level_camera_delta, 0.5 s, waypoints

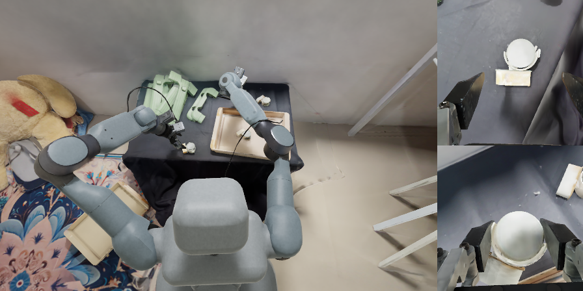R 127 1039 896, 26 83 49, 88 0 -47, 48. L -181 1039 587, 40 91 15, 36 0 -93, 77. Camera 1525, 0 88 48, 100 0 0

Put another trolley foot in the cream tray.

R579505330500484500484 L500500500500500500499
